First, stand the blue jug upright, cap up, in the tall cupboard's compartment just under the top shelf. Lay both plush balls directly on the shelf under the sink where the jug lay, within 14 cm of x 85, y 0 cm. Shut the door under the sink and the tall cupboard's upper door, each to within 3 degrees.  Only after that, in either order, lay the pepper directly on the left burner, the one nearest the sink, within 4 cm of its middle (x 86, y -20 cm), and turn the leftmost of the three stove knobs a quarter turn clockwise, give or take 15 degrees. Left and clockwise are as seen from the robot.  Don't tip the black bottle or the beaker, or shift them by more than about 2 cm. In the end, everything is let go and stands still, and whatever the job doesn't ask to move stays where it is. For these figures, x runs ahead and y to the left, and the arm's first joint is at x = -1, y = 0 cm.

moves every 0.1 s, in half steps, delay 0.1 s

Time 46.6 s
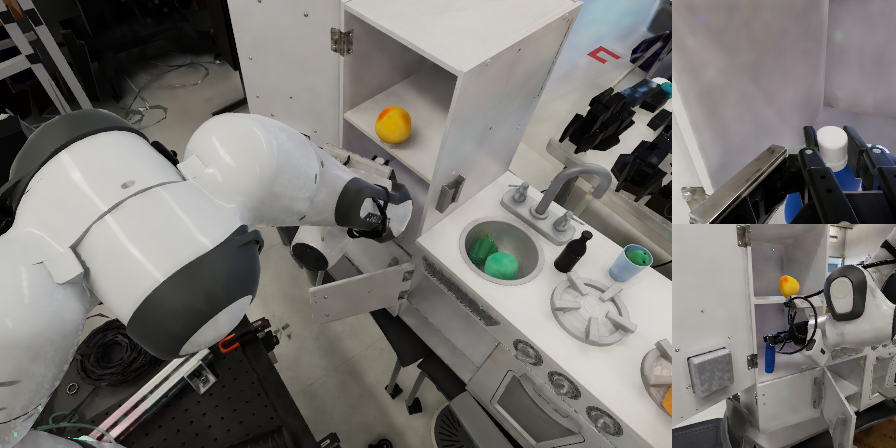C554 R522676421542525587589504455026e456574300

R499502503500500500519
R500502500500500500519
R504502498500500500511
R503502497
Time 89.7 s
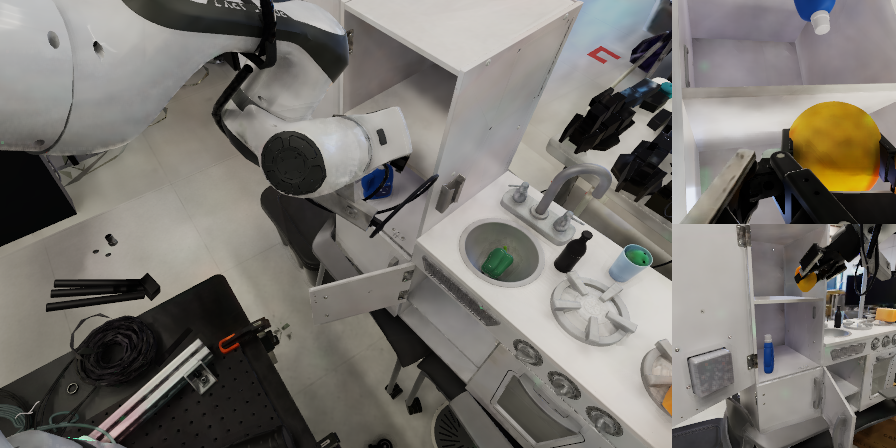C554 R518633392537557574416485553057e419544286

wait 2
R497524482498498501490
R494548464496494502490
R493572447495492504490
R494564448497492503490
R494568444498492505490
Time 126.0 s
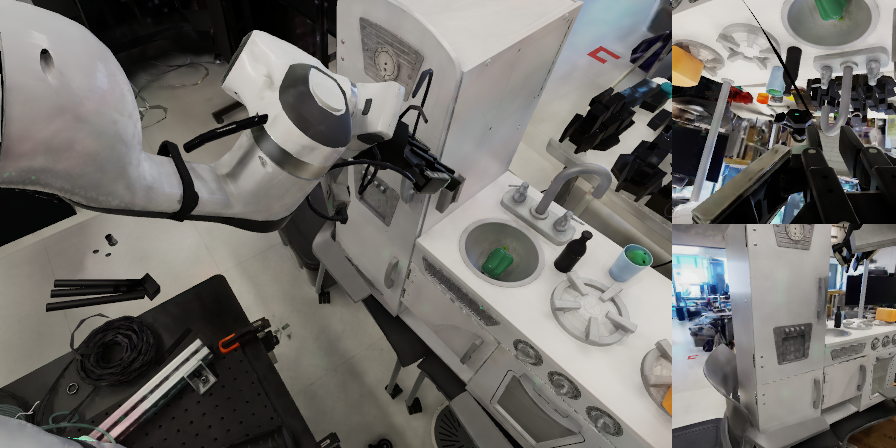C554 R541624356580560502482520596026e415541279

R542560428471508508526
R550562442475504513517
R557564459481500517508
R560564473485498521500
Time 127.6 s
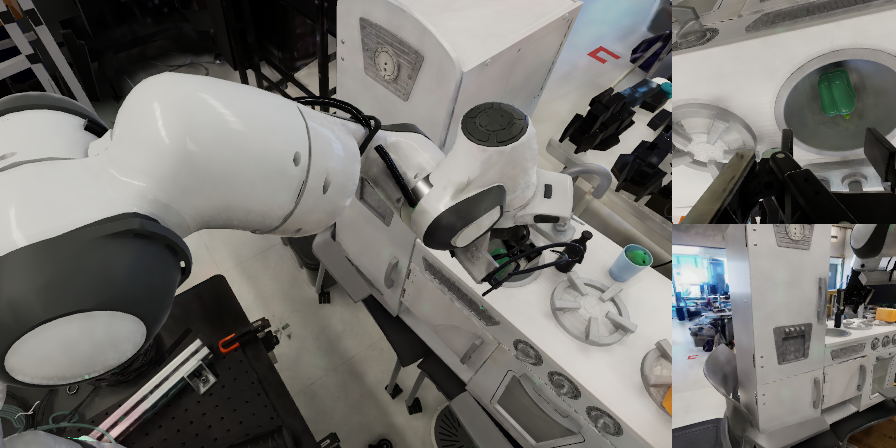C554 R572662352533593516453502588057e450563292

R520524544509488522500
R514518538508490518500
R506512534506490519500
R503508533506490519500
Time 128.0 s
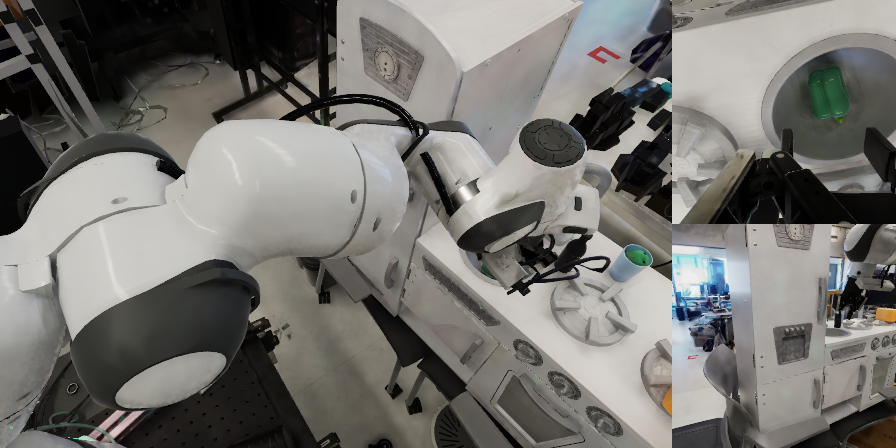C554 R577668356522595522449492586057e459572292

R503506527505492517500
R502506525504492516500
R500506522504494516500
R498504522504494516500
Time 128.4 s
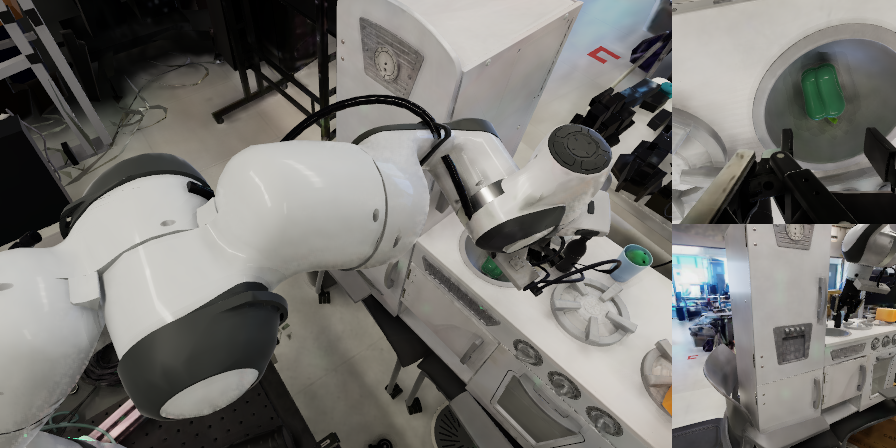C554 R579671358516595525447487584057e464579292

R498502522504494514500
R493498520503494512500
R490494517501496508500
R485492515500496506500
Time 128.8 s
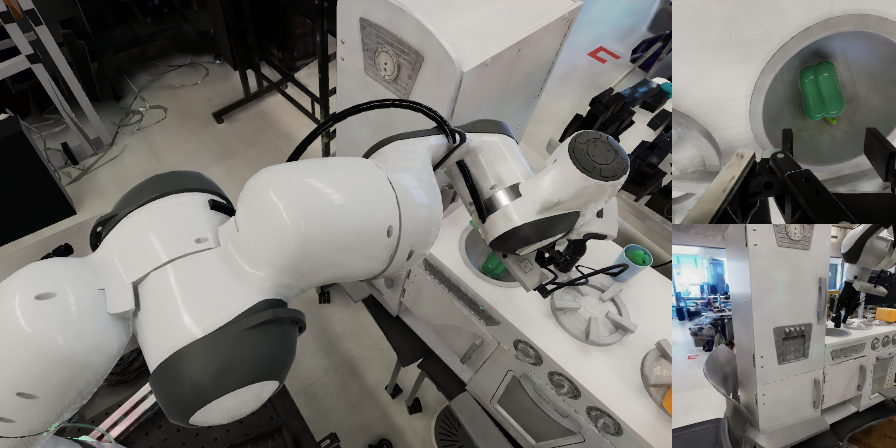C554 R581673359512595527446483583057e467584292

R482488514499496507500
R479488511499496507500
R480486510499498507500
R483490507
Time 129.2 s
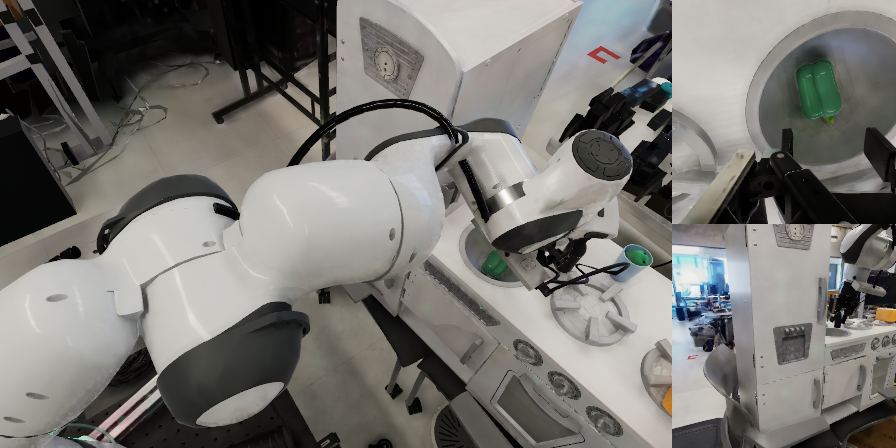C554 R581673360510596528446482582057e468585292

R488492503
R493496499
R496498495
R498498494
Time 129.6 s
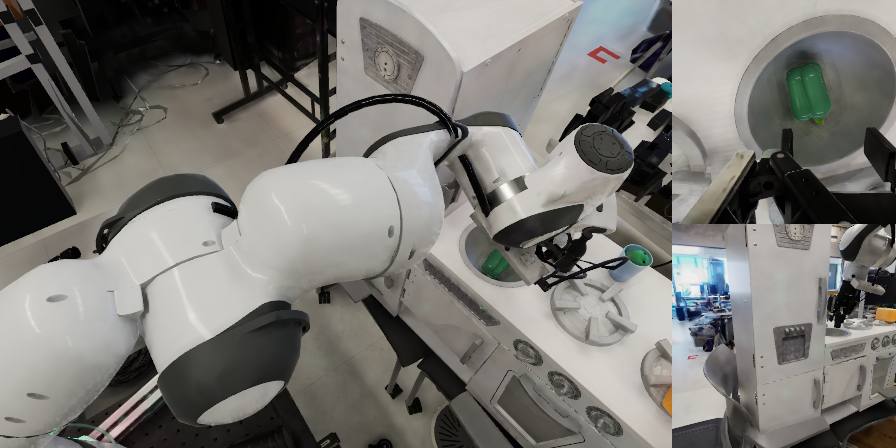C554 R579672361508596528445481581057e467585292

R498498494
R498498496
R497498497
hold
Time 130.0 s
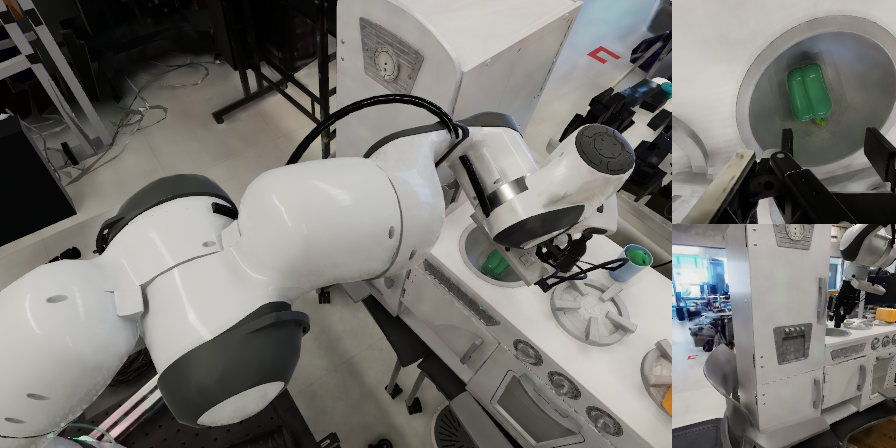C554 R579672361508596528446481582057e468585292

R497498497
R497498497
hold
hold
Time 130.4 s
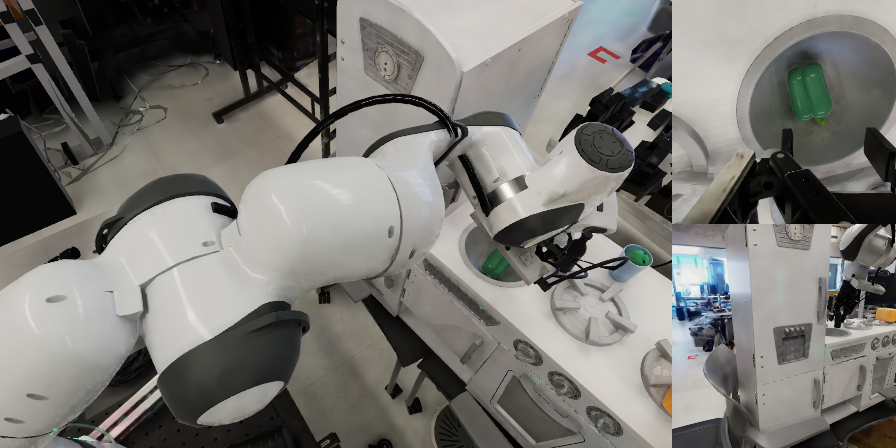C554 R580671361508596527446481582057e467585292

R497502497
R497502497
R497502499
hold
hold
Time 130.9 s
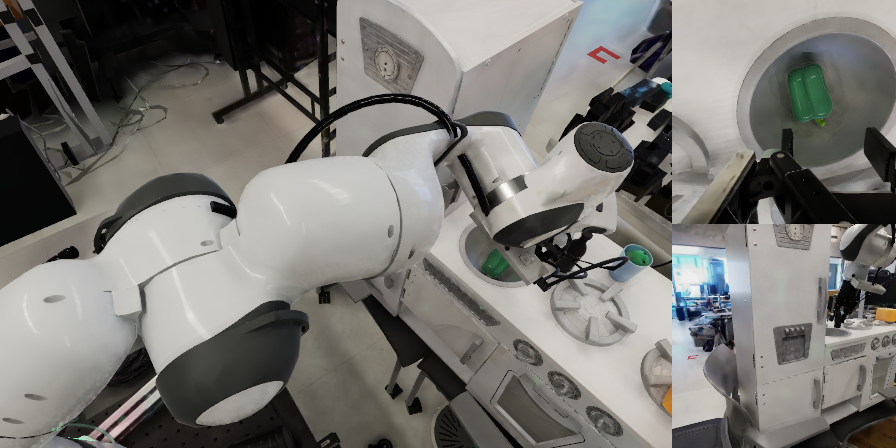C554 R579672361508596527446481582057e467585292

hold
hold
R500530506500490496500
R501560513500480494500
R504582520499472492500
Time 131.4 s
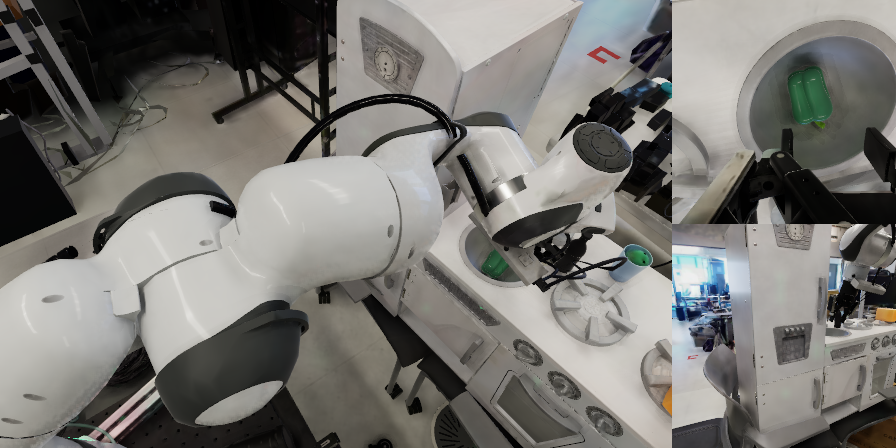C554 R578673361508596527445482581057e467585292

R513592525501476491500
R522588526502482490500
R525578524503488492500
R529562523503490492500
